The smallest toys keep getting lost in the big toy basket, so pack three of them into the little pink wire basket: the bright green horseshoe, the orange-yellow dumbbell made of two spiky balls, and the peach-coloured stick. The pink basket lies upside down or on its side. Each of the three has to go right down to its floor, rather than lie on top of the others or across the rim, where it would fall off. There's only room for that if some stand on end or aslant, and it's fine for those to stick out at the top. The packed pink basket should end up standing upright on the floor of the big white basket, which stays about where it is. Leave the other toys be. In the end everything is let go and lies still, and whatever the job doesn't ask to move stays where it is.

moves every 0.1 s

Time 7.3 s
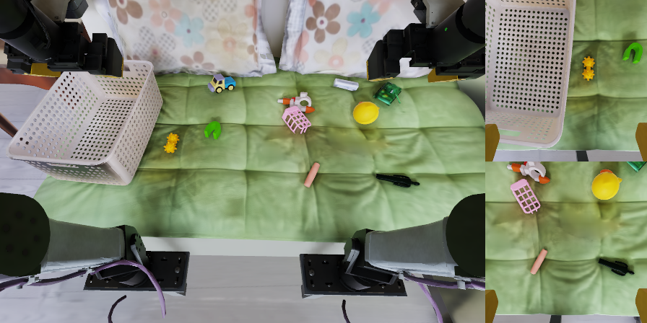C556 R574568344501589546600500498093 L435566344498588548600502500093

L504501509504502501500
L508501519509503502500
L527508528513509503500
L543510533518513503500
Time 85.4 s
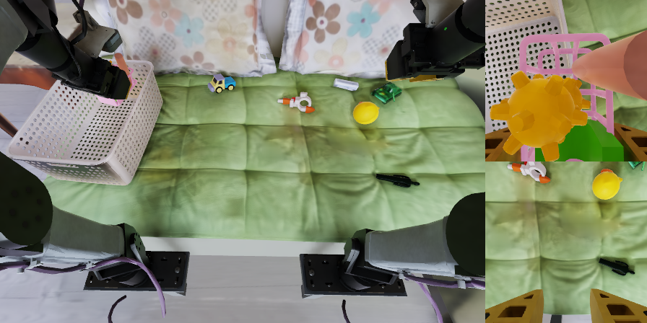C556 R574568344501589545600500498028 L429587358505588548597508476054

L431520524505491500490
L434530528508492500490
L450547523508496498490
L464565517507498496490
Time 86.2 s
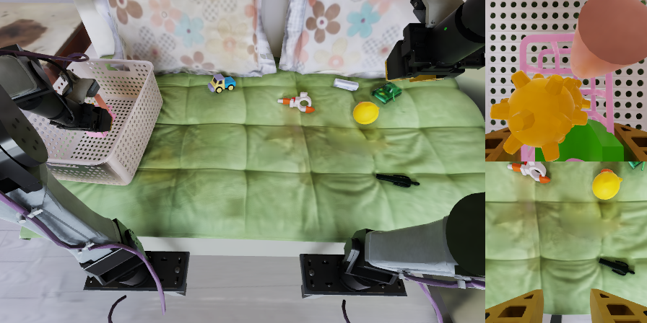C556 R574568344501589545600500498028 L406621362503589546600501492054

L500535505506503498490
L500529504505503498490
L501525501504503497490
L503523500503503497490
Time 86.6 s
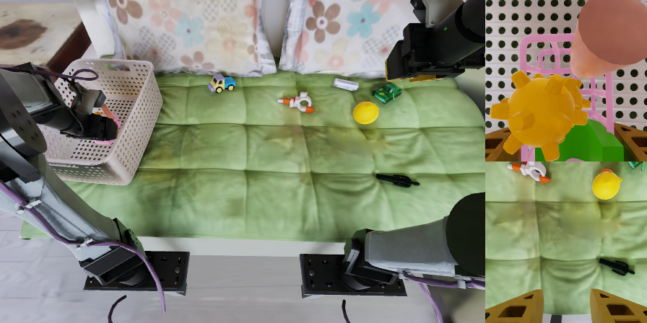C556 R574568344501589545600500498028 L405629364504588547600500492054

L504521498503503497490
L505519497502503497490
L506517496502503497490
L506516495501503497490
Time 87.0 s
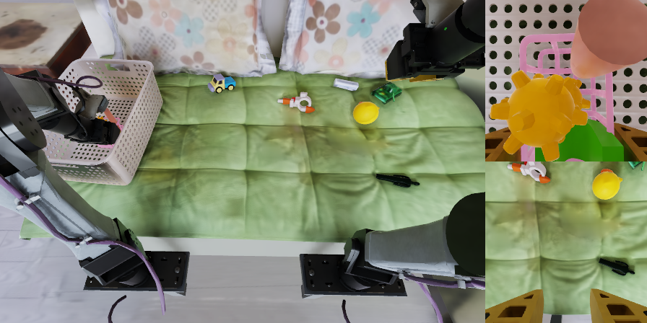C556 R574568344501589545600500498028 L405633364504588547600500492054

L506513495501503497490
L506511495501503497490
L506509495501503497490
L506508495501503497490
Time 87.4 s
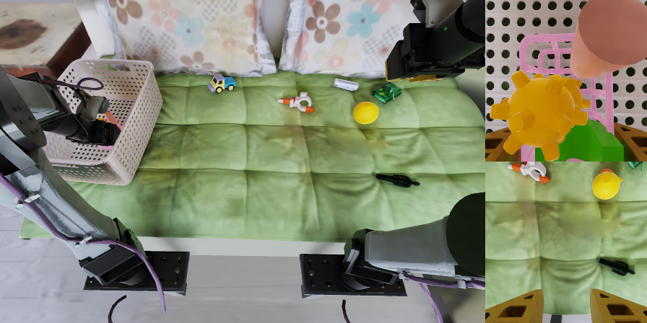C556 R574568344501589545600500498028 L405634364504588547600500492054

L506509495501503497490
L507509495501503497490
L506507495501503497490
L504504498
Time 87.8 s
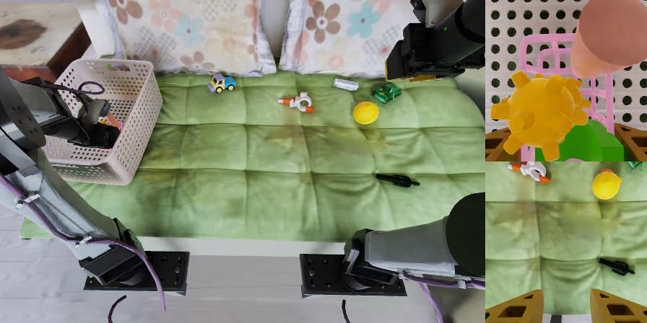C556 R574568344501589545600500498028 L406636363506588548599498490054

L503502499
L502501499
L501501499
hold
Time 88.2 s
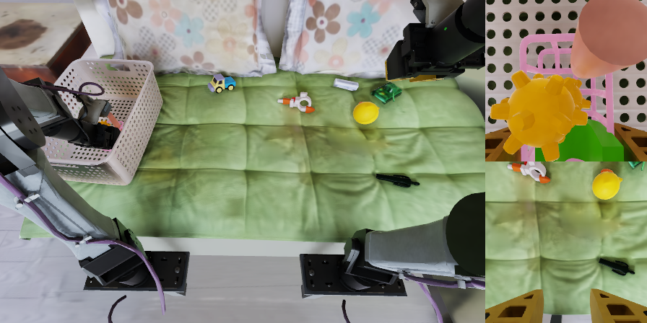C556 R574568344501589545600500498028 L406636363508587548599498488054

hold
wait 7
L500501499499499500533
L500501499499499500533
L500501499499499500528
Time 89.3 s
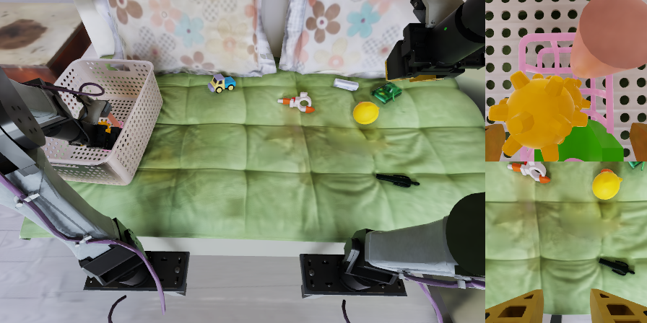C556 R574568344501589545600500498028 L406636363508587548599498488085

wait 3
L501495496499499500500
L501490493498500499500
L500476490
L498461489
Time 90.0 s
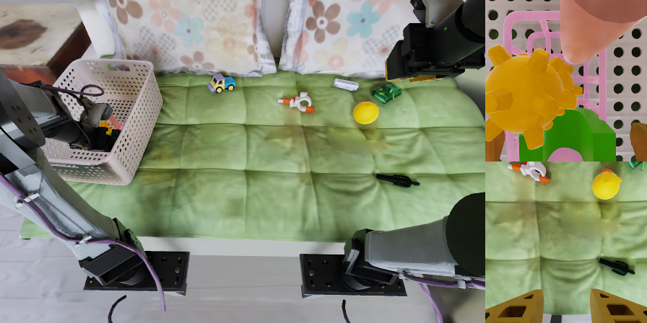C556 R574568344501589545600500498028 L408637359511589543599493489085

L495439494503500502500
L493422501506501504500
L495423504506501504500
L499433501504502502500
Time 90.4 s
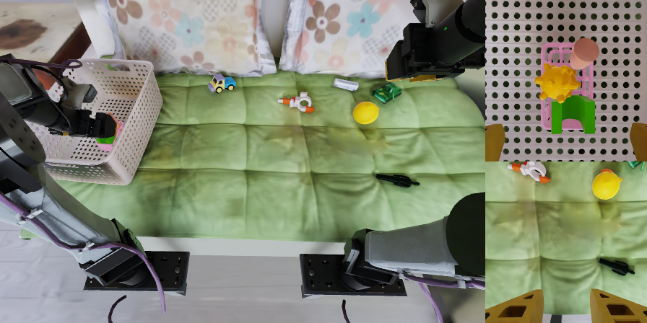C556 R574568344501589545600500498028 L405619360508588546599496491085

L502453498
L502465498501502501500
L502473498502502501500
L500477500504502502500
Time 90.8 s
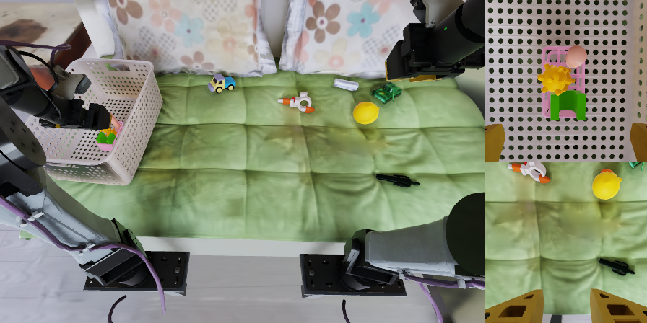C556 R574568344501589545600500498028 L406614358510589544599494490085

L499477502505502503500
L498477504506501504500
L498477505506501504500
L498477505506501504500
